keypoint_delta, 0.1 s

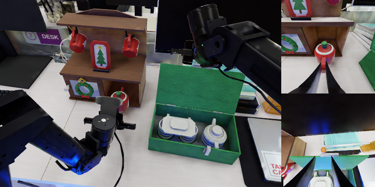R 179 350 484, 15 65 74, 98 0 -20, 36. L -90 547 435, 15 28 95, 99 1 -16, 11. Camera 607, 0 72 69, 100 0 0

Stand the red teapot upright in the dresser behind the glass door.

R500500500504500499496500501 L502495512491494503512495500
